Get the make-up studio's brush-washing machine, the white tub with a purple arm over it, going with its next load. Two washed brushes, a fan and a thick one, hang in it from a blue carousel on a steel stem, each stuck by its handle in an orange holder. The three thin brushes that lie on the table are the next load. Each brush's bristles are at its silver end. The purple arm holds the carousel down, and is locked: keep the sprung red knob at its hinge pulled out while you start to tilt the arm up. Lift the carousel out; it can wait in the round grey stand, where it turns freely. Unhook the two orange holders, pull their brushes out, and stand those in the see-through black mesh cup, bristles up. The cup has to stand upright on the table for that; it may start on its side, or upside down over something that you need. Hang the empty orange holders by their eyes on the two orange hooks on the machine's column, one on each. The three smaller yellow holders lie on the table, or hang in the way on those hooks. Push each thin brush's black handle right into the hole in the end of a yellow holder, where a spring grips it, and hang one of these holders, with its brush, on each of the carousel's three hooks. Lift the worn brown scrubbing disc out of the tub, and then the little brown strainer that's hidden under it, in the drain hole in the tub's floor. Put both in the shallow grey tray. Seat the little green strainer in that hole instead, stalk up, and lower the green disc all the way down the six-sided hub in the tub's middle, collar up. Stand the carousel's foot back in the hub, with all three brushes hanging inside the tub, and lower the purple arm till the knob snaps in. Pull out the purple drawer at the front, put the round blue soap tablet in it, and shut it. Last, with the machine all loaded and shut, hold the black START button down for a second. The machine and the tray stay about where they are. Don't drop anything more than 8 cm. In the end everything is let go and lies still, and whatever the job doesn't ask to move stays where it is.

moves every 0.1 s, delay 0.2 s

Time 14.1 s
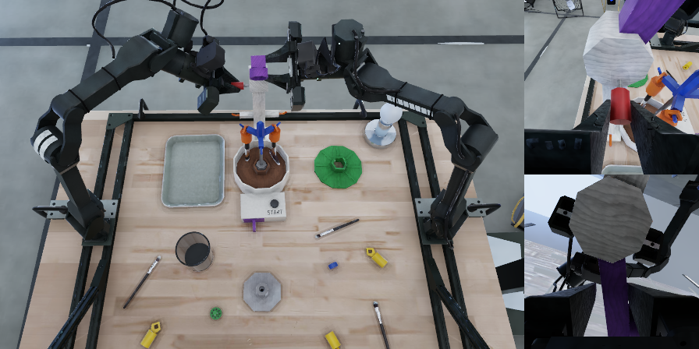C565 R497664392400500496503532405033 L485686397582557504505500400018

R500497505492500500500
R500497506492500500500
R500498505493500500500
R500498505493500500500
R501498506492500500500
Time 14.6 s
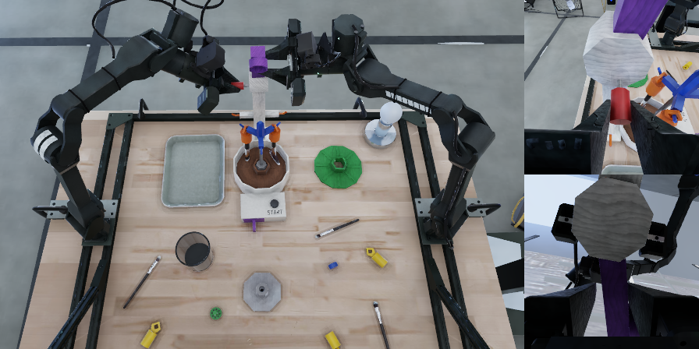C565 R497663395400500496504518402033 L485686397582557504505500400018

R501498506492500500500
R500498506492501500500
R500499506493501500500
R501498504496500500500
R501498502
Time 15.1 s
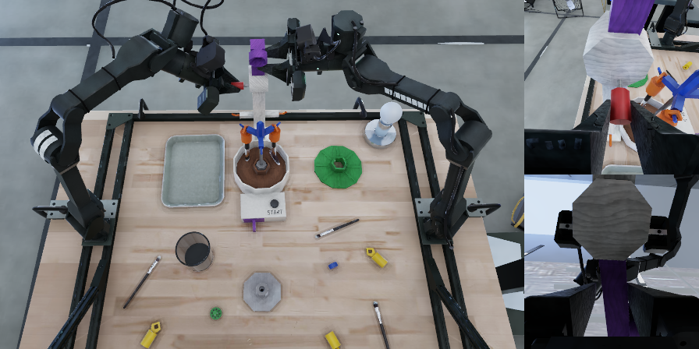C565 R497663397400500496504505400033 L485686397582557504505500400018

hold
hold
hold
R505500499503501501516 L500500500500500500523
R509500498505501501516 L500501500500500500523
